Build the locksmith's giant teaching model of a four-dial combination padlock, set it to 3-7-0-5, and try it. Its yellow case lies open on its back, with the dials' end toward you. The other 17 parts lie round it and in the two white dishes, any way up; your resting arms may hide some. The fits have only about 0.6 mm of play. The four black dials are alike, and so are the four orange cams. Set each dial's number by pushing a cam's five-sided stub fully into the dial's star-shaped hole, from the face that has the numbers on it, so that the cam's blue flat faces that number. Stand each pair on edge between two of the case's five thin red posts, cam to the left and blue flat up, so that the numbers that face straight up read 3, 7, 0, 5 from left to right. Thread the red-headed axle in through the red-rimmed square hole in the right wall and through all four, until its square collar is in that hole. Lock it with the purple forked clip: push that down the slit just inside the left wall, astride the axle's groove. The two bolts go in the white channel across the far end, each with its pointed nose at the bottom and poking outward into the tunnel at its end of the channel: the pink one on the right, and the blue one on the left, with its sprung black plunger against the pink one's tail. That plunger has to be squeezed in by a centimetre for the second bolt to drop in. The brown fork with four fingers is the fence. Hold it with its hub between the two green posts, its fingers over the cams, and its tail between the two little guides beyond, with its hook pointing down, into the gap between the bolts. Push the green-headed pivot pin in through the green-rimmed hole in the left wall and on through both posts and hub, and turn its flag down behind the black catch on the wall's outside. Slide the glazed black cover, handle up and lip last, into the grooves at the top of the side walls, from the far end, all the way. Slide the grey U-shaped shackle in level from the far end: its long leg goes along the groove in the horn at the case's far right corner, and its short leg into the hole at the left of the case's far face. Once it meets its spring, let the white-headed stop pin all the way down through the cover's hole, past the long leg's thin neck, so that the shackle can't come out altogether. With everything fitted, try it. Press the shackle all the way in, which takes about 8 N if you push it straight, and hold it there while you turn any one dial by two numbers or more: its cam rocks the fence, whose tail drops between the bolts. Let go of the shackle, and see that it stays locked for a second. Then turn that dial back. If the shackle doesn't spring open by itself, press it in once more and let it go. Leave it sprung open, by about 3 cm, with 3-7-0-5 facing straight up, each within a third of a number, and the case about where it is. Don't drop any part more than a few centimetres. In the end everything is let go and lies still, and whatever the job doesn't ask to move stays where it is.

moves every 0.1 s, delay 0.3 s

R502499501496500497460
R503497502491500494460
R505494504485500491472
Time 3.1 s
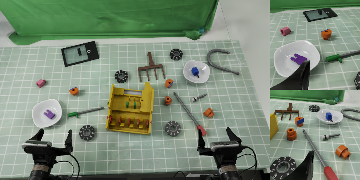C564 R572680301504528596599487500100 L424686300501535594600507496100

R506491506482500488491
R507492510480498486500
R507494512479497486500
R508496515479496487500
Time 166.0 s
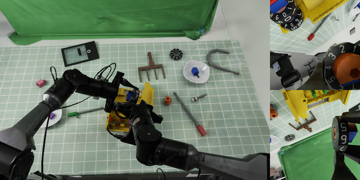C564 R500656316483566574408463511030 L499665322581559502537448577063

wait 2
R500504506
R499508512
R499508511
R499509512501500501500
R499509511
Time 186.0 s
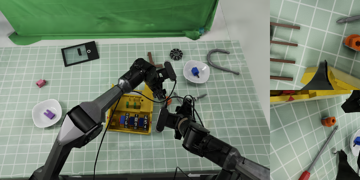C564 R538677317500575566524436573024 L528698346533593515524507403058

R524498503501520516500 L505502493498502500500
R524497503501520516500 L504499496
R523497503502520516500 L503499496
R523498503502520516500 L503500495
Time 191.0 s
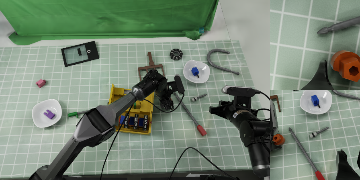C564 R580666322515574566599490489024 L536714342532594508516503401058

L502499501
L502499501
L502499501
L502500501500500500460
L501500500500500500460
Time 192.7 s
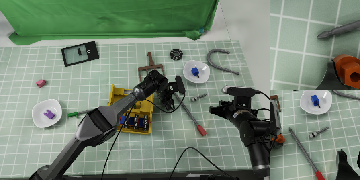C564 R580666322515574565599490489032 L538714342532594508516503401039

R481520492490510521500 L497466499496487487490
R481520491489511521500 L496469498493483486490
R480518491489512521500 L494473498491481486490
R480516491488512521500 L494475497490481486490
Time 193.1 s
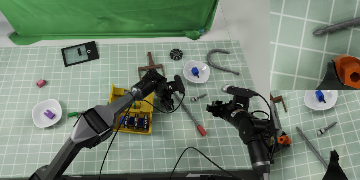C564 R575670321506580560598507481043 L537707339537592507521499402039

R479515491488512522500 L494475496490481485490
R479513491488511522500 L494475496489481485490
R478511492489511521500 L494475497489480485490
R478510492489511521500 L494475498489480485490
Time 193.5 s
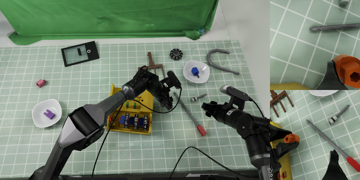C564 R569676320494586551590527466043 L535701336548588505538484409039

R478508492488512521500 L493475498489480486490
R478507492488512521500 L493475497489480486490
R477505493488511521500 L493475497490480486490
R477503494488511521500 L492475497490480486490
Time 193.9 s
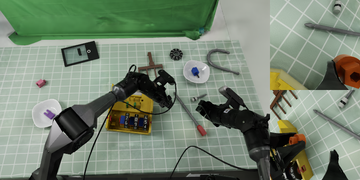C564 R563680318480588542577541451043 L534695332559581504552466422039

R477501495487511522500 L492475497489480486490
R477500495487511522500 L492475498489480486490
R478499496487511522500 L491476498489480486490
R478497496488511521500 L491476497489480486490
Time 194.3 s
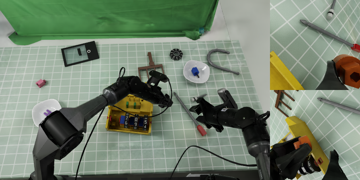C564 R557681317467587537561549438043 L533689329567574506560451436039

R479495497488510521500 L491476497489480486490
R479493498487510521500 L491477497489481487490
R480492500487510522500 L491477497489481487490
R480490500487510522500 L490478496489481487490
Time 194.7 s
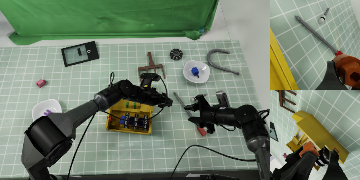C564 R549681317451581532537553424043 L531682325576564512562433459039

R482489502488510522500 L492480496490483489490
R482488502488510522500 L493482495492485490490
R484486504488510523500 L495488498495490494490
R485486504488510522500 L496493500498495497490
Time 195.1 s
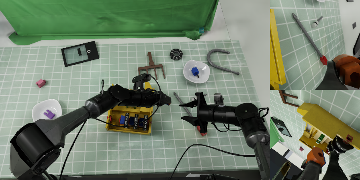C564 R544679318438572529516548414043 L529675324581555520558421481039

R489489502492506516500 L496497501
R491489502493505514500 L496498500
R493490501494504513500 L496498501
R493490502493505513500 L496498501
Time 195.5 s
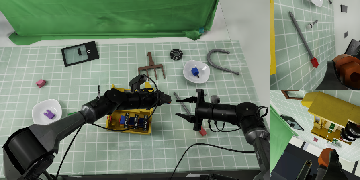C564 R539676320427561530495540408043 L529673323582552524556418489039

R494491501494504512500 L497498501
R494491501494503511500 L498498501
R494490501495503512500 L499499501
R494490501495503511500
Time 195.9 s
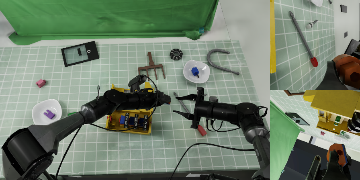C564 R538674322423556531487534407043 L529673323582552524555417489039

R496492500496502509500
R497495498498501506500
R498496497499499504500
R498497496499499503500
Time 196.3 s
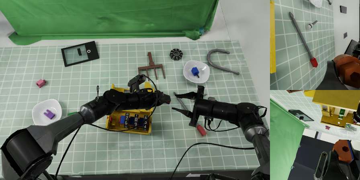C564 R536672323420550533480528406043 L529672323582552524555417489039

R498497496499499503500
R498497497
R498497497
R499498498
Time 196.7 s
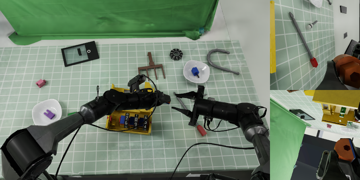C564 R536672323419548533478527406043 L529672323582552524555417489039

hold
hold
hold
hold
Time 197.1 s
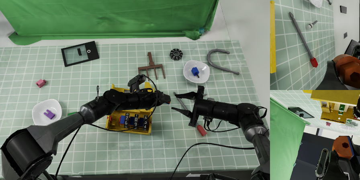C564 R535671322418547532478526406043 L529672323582552524555417489039

R494503503
R489505506
R490506506501500499500
R490506507
R491506506
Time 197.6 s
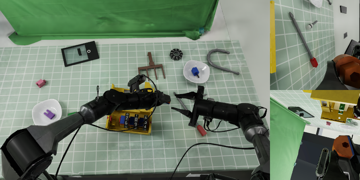C564 R534671323417546532478525406043 L529672323582552524555417489039

R491506506
R492506506
R494505505
R494505505
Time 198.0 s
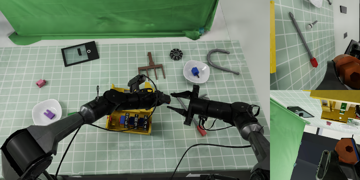C564 R531672324417546532478525406043 L529672323582552524555417489039

R493505505
R494505504
R496504503
R498503503
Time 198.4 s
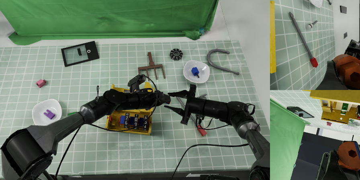C564 R529674325417546532478525406043 L529672323582552524555417489039

R499502502
R500502501
R500502501
R500502501
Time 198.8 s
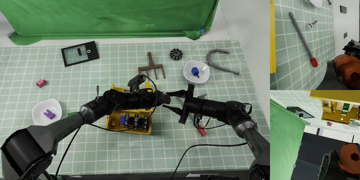C564 R528674326417546532478525406043 L529672323582552524555417489039

R500502501501500498460
R500501501500500499460
R500500500500500499471
R500500501500500499471
R500500501500500499471
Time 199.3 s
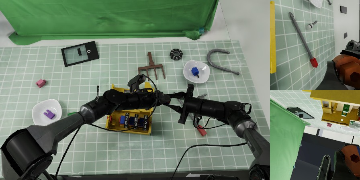C564 R528675326418547532478526406029 L529672323582552525555417489039

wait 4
L500500500500500500514
L500500500500500500514
L500500500500500500512
hold
